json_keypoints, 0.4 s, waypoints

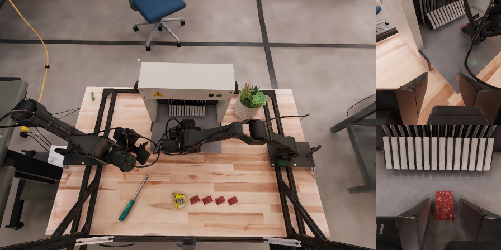R 114 0 82, 76 0 -64, -1 -100 0, 42. L 26 205 136, 58 -50 -65, -65 -76 0, 42. Camera -257 7 932, 41 0 -91, 1 -100 1
{"right": {"points": [22.5, 0.0, 158.9, 114.4, 30.6, 81.7, 114.0, -31.0, 81.4]}, "left": {"points": [-43.0, 264.4, 214.0, 6.0, 181.1, 136.3, 46.6, 228.2, 136.4]}}

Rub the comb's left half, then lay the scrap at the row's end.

{"right": {"points": [22.5, 0.5, 155.3, 114.6, 9.9, 78.3, 114.4, -10.1, 78.2]}, "left": {"points": [-43.0, 264.5, 213.9, 5.9, 181.1, 136.1, 46.9, 228.6, 136.3]}}
